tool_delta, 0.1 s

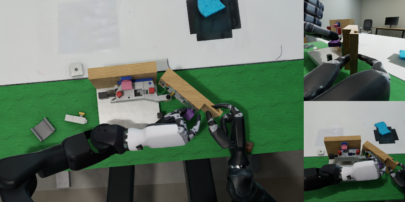R 156 1124 124, -79 -4 61, 61 -1 79, 14, tips 6 99 171, 8 133 184, -6 94 121, -25 98 124, -43 98 120. L 99 1091 109, 56 38 74, 82 -35 -44, 32, tips 5 115 163, 5 170 168, 14 113 108, 34 116 106, 51 119 104. Camera 1218, 0 99 13, 100 0 0

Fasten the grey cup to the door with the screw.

R500500500500500500486t500499500i500499500l500500500 L493495502495495481507t500501500i500500500
